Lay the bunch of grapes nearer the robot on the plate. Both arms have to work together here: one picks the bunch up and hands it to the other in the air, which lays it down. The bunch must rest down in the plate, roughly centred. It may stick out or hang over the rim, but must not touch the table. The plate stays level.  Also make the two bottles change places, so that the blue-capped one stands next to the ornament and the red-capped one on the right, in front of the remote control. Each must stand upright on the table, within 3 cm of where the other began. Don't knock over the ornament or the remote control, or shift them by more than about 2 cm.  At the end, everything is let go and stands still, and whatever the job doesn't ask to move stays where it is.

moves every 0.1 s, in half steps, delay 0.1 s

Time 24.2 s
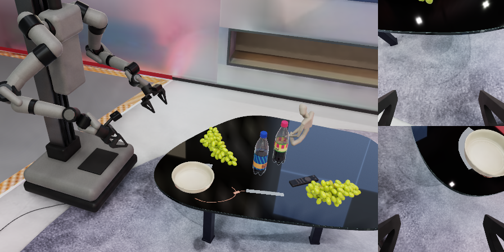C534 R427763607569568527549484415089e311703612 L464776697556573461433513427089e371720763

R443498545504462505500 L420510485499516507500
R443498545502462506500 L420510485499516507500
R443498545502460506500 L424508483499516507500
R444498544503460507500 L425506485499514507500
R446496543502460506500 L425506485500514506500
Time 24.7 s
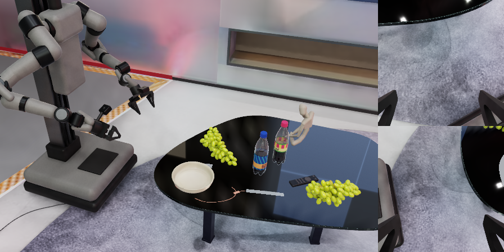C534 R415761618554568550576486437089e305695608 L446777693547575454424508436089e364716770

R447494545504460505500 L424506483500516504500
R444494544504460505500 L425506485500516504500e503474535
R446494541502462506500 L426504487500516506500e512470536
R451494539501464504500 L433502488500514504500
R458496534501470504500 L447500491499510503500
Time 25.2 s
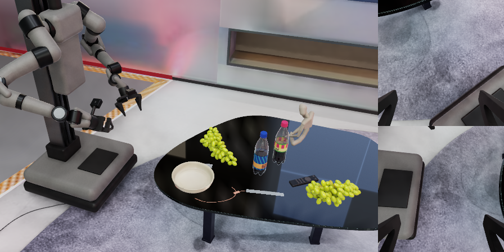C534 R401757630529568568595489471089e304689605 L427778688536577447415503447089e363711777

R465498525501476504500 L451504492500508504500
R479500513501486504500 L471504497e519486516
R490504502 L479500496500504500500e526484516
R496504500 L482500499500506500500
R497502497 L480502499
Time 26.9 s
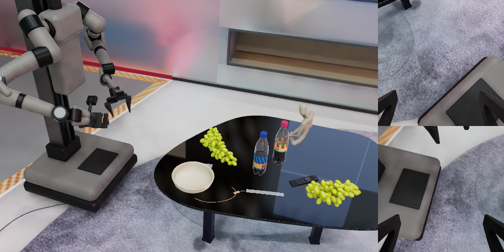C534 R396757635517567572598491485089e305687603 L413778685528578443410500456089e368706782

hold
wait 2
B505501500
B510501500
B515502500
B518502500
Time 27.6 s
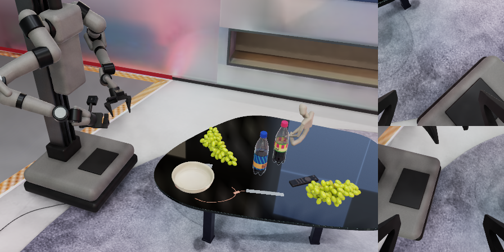C534 R397757635517567572598491485089e306687603 L413778685528578443410500456089e369706782

B519503500
B519503500
B519503500
B519502500
B519502500
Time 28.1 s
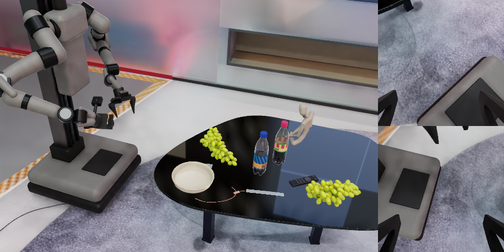C534 R402757633517567572598491485089e312687601 L419778683528578443410500456089e374706780

B519502500
B519503500
B519503500
B519503500
B519503500
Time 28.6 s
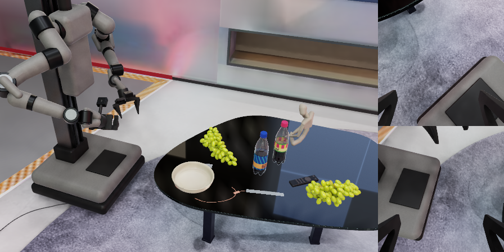C534 R408757631517567572598491485089e318687599 L425778681528578443410500456089e380706779

B519503500
B519502500
B519502500
B519502500
B519503500
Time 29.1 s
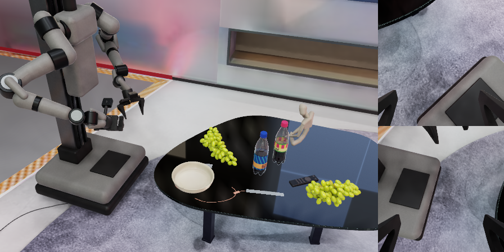C534 R414757629517567572598491485089e324687598 L431778680528578443410500456089e386706777

B519503500
B519503500
B519503500
B519503500
B519503500
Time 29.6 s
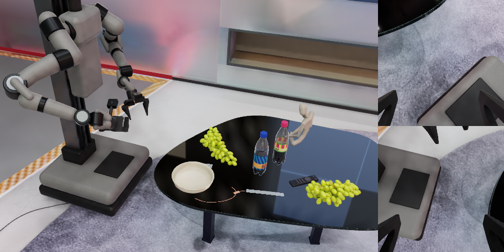C534 R420757628517567572598491485089e330687596 L437778678528578443410500456089e392706775

B519502500
B519502500
B519502500
B519503500
B520503500
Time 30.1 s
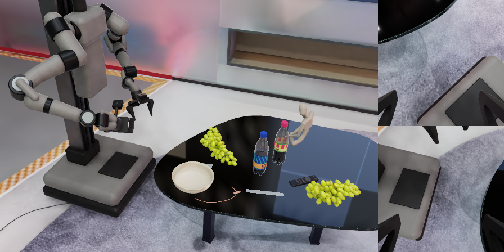C534 R426757626517567572598491485089e336687594 L443778676528578443410500456089e398706773

B520503500
B520503500
B519502500
B519502500
B519502500
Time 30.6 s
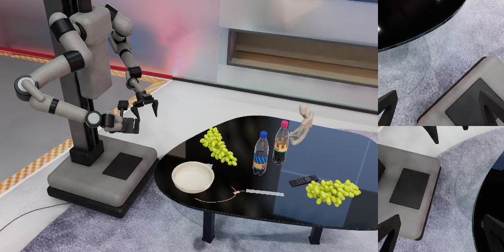C534 R433757624517567572598491485089e342687592 L449778674528578443410500456089e405706772

B519503500
B519503500
B519503500
B519503500
B519503500
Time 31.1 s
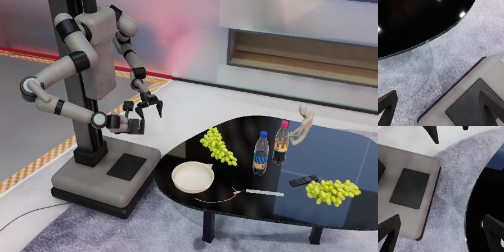C534 R439757622517567572598491485089e348687591 L455778673528578443410500456089e410706770

B519503500
B519502500
B519502500
B519502500
B519503500
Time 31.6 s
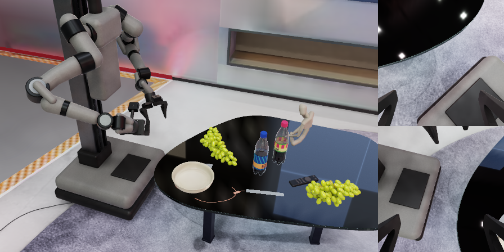C534 R444757621517567572598491485089e353687589 L461778671528578443410500456089e416706768

B519503500
B519503500
B519503500
B519503500
B519503500
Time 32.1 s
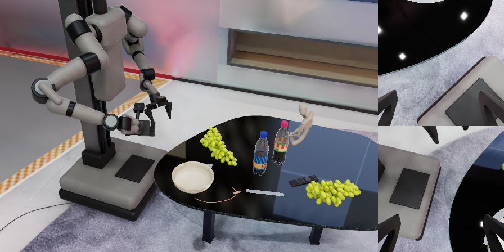C534 R451757619517567572598491485089e360687587 L467778669528578443410500456089e422706766

B519502500
B519502500
B519502500
B519503500
B519503500
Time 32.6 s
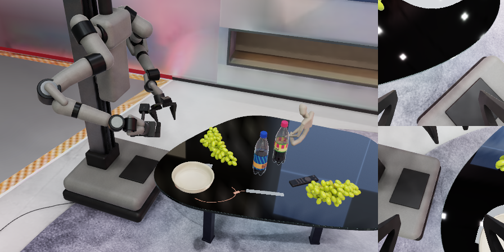C534 R456757617517567572598491485089e366687585 L473778668528578443410500456089e428706765

B519503500
B519503500
B519502500
B519502500
B520502500
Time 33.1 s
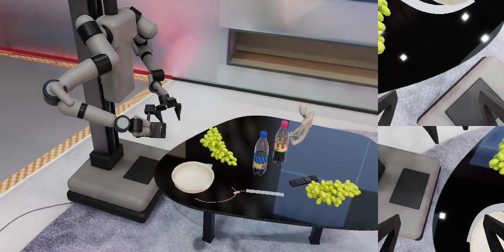C534 R463757615517567572598491485089e372687584 L479778666528578443410500456089e434706763

B520503500
B520503500
B519503500
B519503500
B519503500
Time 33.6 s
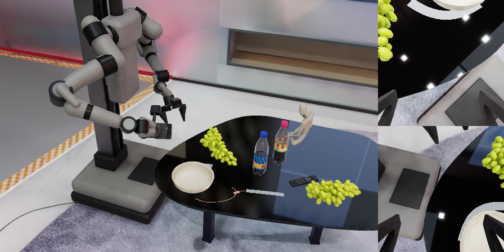C534 R468757614517567572598491485089e377687582 L485778664528578443410500456089e440706761

B519503500
B519502500
B519502500
B519502500
B519503500
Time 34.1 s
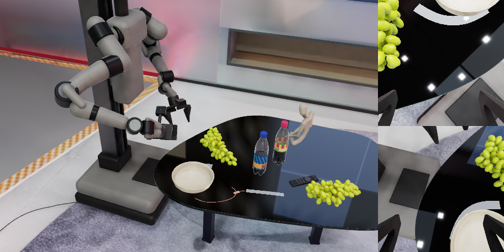C534 R475757612517567572598491485089e384687580 L492778662528578443410500456089e447706759

B519503500
B519503500
B519503500
B519503500
B519503500
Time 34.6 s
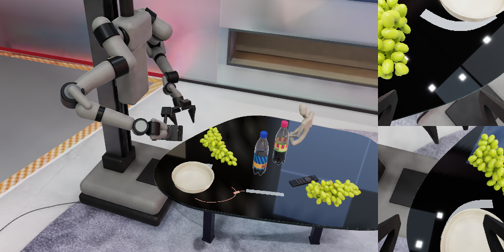C534 R481757610517567572598491485089e390687579 L498778661528578443410500456089e453706758

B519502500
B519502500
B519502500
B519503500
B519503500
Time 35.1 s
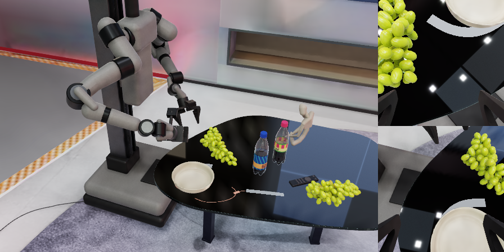C534 R487757608517567572598491485089e396687577 L503778659528578443410500456089e459706756

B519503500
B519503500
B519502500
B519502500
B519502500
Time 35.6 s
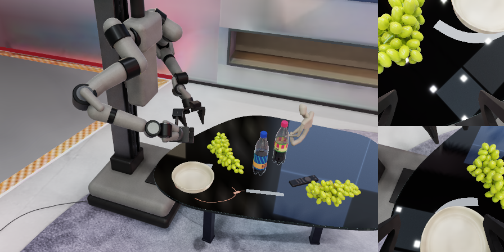C534 R493757607517567572598491485089e402687575 L510778657528578443410500456089e465706754

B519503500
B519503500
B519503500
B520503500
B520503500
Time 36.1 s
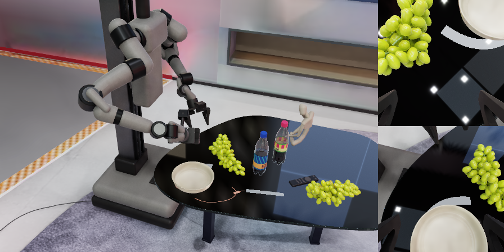C534 R498757605517567572598491485089e407687573 L515778656528578443410500456089e470706753

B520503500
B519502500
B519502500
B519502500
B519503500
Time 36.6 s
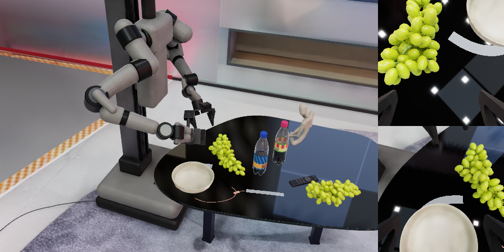C534 R505757603517567572598491485089e414687571 L522778654528578443410500456089e477706751

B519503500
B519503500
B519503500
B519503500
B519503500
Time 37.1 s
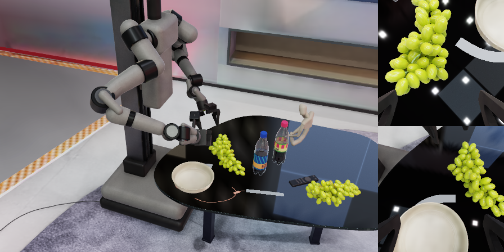C534 R511757602517567572598491485089e420687570 L528778652528578443410500456089e483706749

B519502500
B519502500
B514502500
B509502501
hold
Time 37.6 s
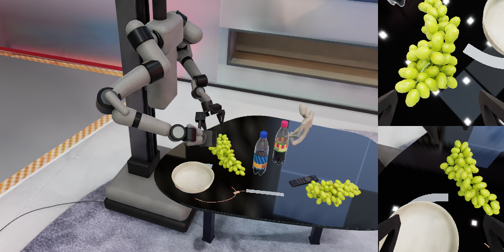C534 R516757600517567572598491485089e425687568 L533778650528578443410500456089e488706747

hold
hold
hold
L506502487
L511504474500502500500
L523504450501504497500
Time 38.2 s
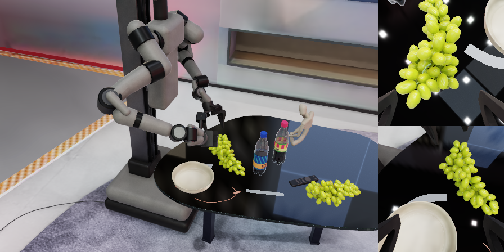C534 R517757600517567572598491485089e426687568 L534779649527578444410500456089e490707746

L532504435501506497500
L537504427501506497500
L543504429500506496500
L536518434
L530532440
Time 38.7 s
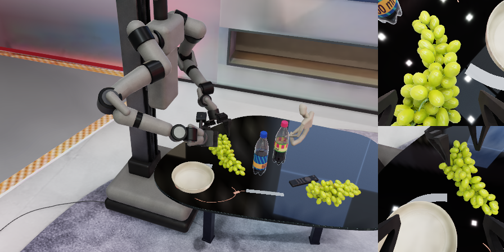C534 R517757600517567572598491485089e426687568 L540782635525579445408502461089e494715733

L523542450
L520538453
L518536460
L515534462
L508518473
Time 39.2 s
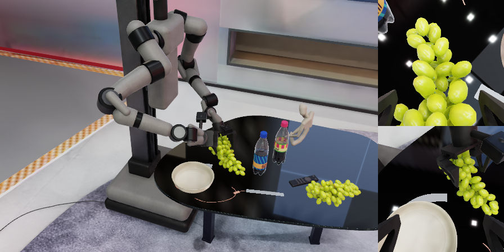C534 R517757600517567572598491485089e426687568 L545794625525580445408502461089e497720721

L505502485
L503494492499502498460
L504494494499502498460
L501494493498502501460
L501498497500500500460
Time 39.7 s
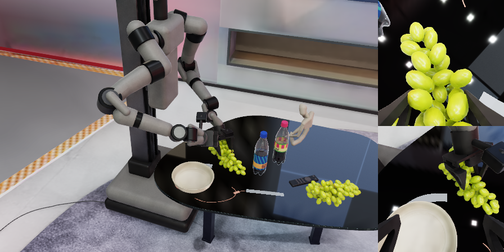C534 R517757600517567572598491485089e426687568 L546796623525579445408502461052e498721718

L502498499500500500460
L502498499500500500460
L502500499500500500460
L502486499
L502472499
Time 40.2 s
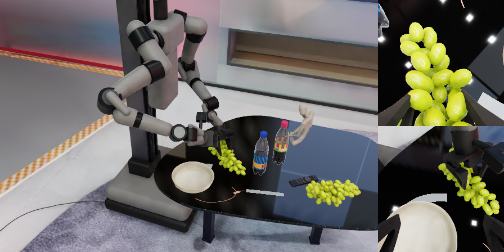C534 R517757600517567572598491485089e426687568 L546795623525579445408502461049e498721718

L497448499497506499490
L491440504497514499490
L484450509496526495490
L480464510494534496490
L477478513494538496490
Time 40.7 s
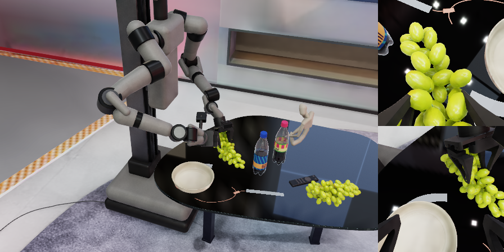C534 R517757600517567572598491485089e426687568 L544783622519577439404502473049e502717724

L483478511493538492490
L482480509493538492490
L478482511493538494490
L480484510493538494490
L480484510493538492490
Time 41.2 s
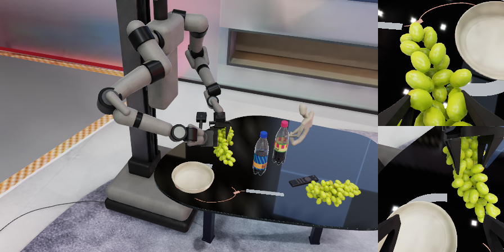C534 R517757600517567572598491485089e426687568 L538778623500572430400506506049e511709733

L480488510493538492490
L479492513493538494490
L479492513494538496490
L479488513493538494490
L479488513493538494490
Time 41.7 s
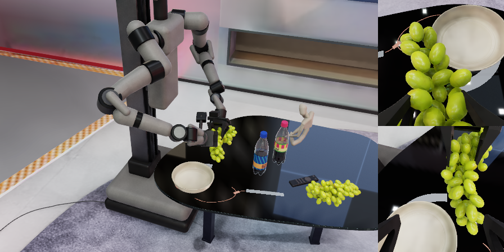C534 R517757600517567572598491485089e426687568 L532774624480566428408513538049e517703736

L478490511493538494490
L478490511493538494490
L478488511493538494490
L488492507497522497490
L497500503499506498490
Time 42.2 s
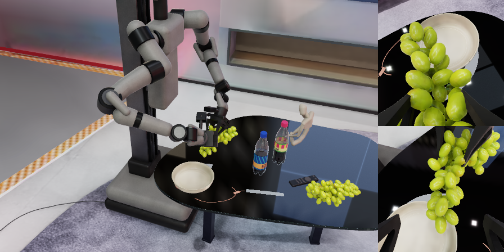C534 R517757600517567572598491485089e426687568 L527771627461564434425520563049e521700736

L499502503
hold
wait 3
R504510509
R505518517498500501500
R510532526496498501500
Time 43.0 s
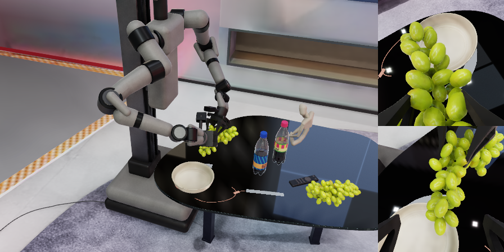C534 R517758602516567573599493485089e427688568 L527771627460564434427521564049e522699736

R519538531
R522540534
R526534528497500497500
R517520521
R515516516
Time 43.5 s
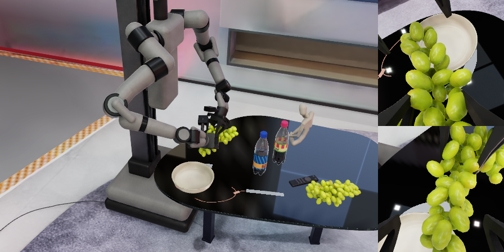C534 R519768610514568572599493487089e430695571 L527771627460564434427521564049e522699736

R510522513
R506522521
R504514511
R506510509
R503510507
